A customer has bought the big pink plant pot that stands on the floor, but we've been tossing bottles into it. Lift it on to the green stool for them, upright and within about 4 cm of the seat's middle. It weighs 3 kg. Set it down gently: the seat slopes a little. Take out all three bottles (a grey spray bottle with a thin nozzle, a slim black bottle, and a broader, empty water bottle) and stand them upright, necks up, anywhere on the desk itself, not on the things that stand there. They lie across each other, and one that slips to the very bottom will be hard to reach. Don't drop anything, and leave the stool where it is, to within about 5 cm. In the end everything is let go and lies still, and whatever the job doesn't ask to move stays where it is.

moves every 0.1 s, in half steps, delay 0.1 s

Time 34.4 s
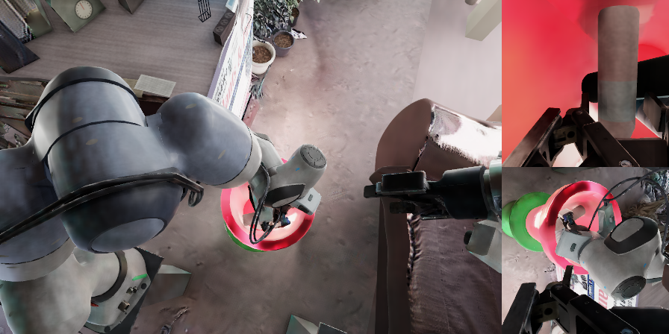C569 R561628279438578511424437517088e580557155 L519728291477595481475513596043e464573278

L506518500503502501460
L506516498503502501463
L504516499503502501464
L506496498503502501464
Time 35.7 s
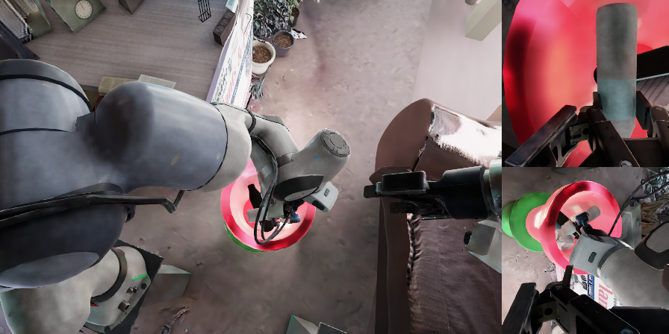C569 R561628279438578511424437517088e580557155 L524698289476596483478512597037e453561269

L486418484498494501490
L483458487498494501490
L483484489497494503490
L484494491497494503490
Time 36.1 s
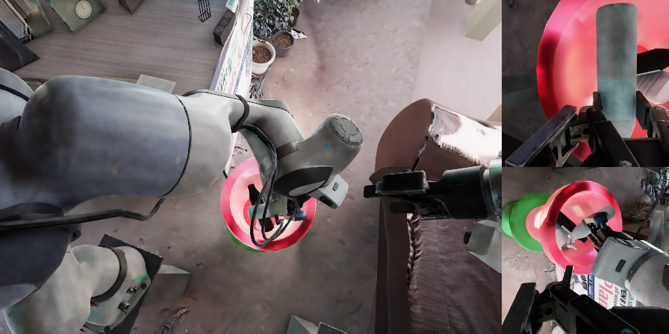C569 R561629279438578511424437517088e580557155 L524688289477596483478512597037e447557265

L484492491497494503490
L487492492498494501490
L487492494
L490492497
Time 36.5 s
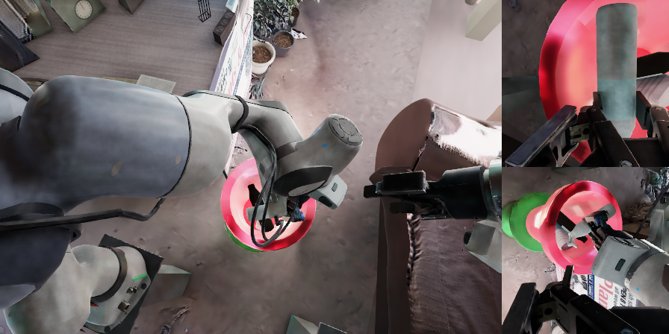C569 R561629279438578511424437517088e580557155 L523689288476595482477512596037e447557265

L493490498
L496490499
L496492499
L497496499
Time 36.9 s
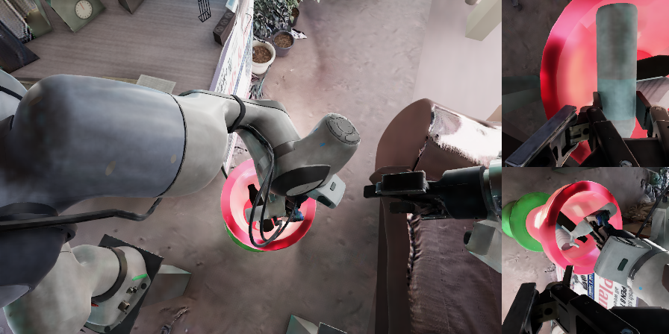C569 R561629279438578511424437517088e580557155 L522688288477596482476512596037e446556264

hold
hold
hold
hold
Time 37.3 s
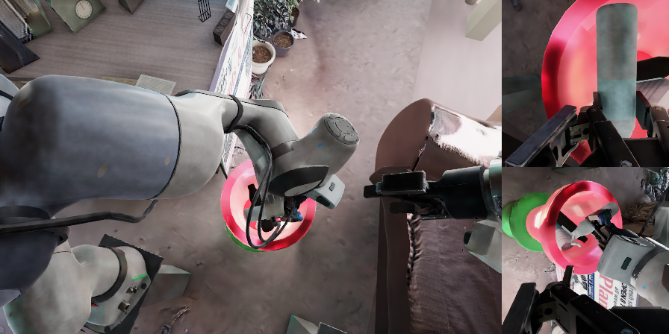C569 R561629279438578511424437517088e580557155 L522687288477596482476512596037e444556264

L503502501
L503502501
L503502501
L503502501
L503502501
L494494515
L487486530
L464474563501498496490
L447464592501496491490
L421452620506492481490
L404446634509486471490
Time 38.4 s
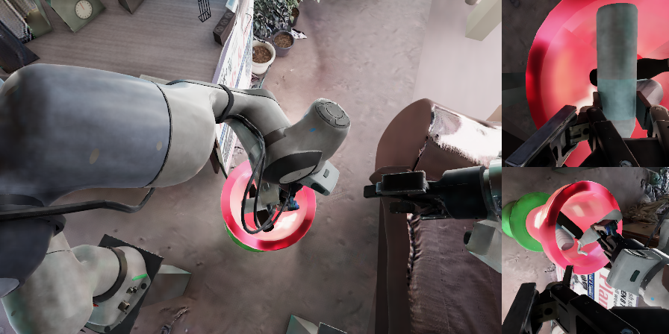C569 R561629279438578511424437517088e580557155 L517685299480596482472512595037e440554264

L392446636512482462490
L387446632515480459490
L385446626517480458490
L386448624520480459490
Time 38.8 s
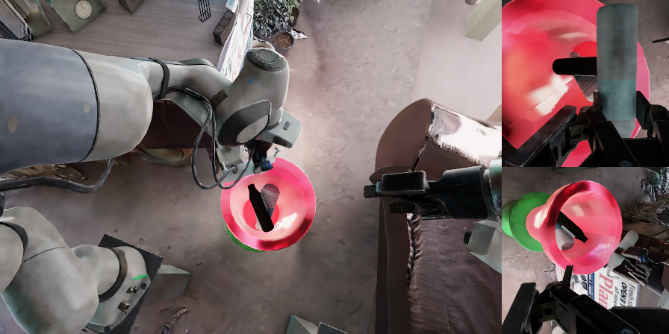C569 R561628280438578511424437517088e580557155 L503678321501599486463513592037e428550261

L389448621522480461490
L392450622524480460490
L392450622525480462490
L390450622527480461490
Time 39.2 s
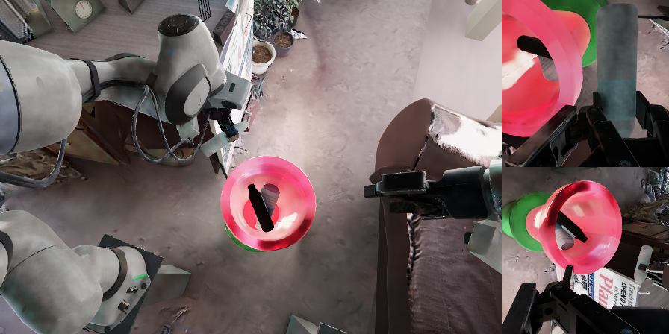C569 R561628280438578511424437517088e580557155 L486671341522597498453513587037e418548255

L389450621528478463490
L387452621530478464490
L387452621531478466490
L387452621533478467490
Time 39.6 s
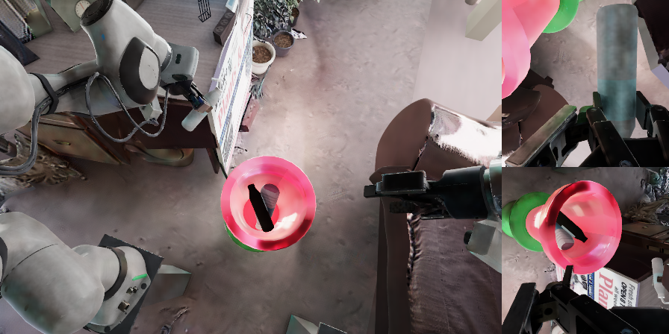C569 R561628280438578511424437517088e580557155 L469664361540590515443512582037e412548254

L387454621535478467490
L388452623536478469490
L392454624537478472490
L395458625536478475490
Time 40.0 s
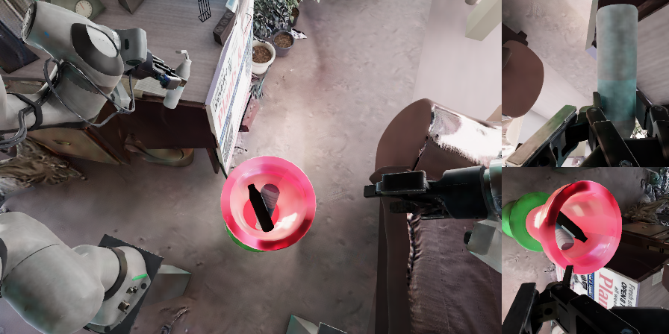C569 R561628280438578511424437517088e580557155 L451658377553577536434511574037e408548256

L395468627537478479490
L396474629537478479490
L389482633540476482490
L382488636542476481490
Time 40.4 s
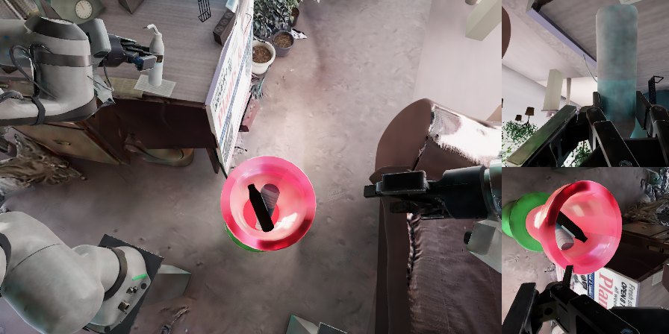C569 R561628280438578511424437517088e580557155 L435652392557559557425509566037e409549262

L375500634545474484490
L370512631546472486490
L380536617547472488490
L391556603545472491490
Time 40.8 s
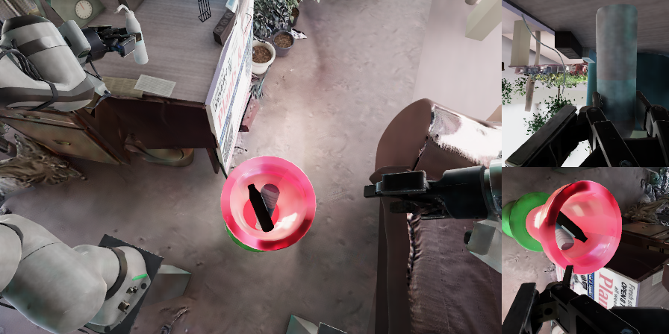C569 R561628280438578511424437517088e580557155 L417651409552535578416507554037e413553275

L421580578539478495490
L445594557532482500490
L472588537520490504490
L490576527511496507490
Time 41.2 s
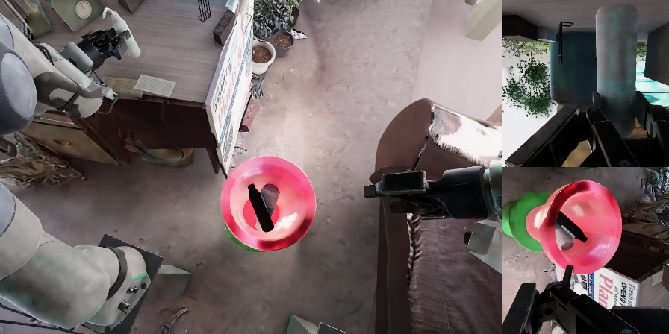C569 R561628280438578511424437517088e580557155 L407662417544517588410503544037e419560290

L496554520504500507490
L497534516504502507490
L496516512504502507490
L497508510504502507490e513514514
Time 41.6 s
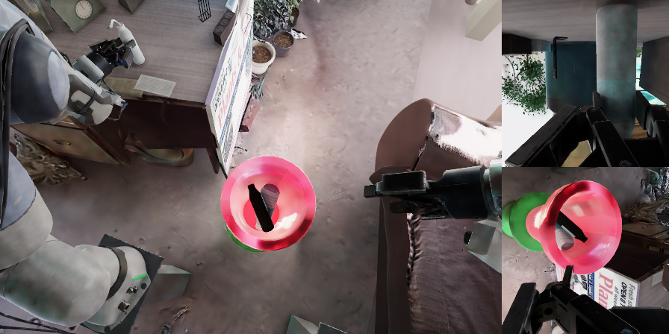C569 R561628280438578511424437517088e580557155 L407669418543517589410503543037e421565297

L496506508504502507490e515512512
L498506507503502508490
L498508507503502508490
L500506506503502508490
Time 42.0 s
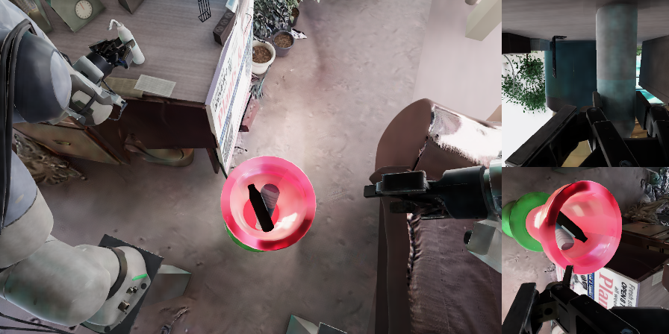C569 R561628280438578511424437517088e580557155 L407669419543516589410503543037e421566298

L500506506503502508490
L502506506
L501506504
L500506500
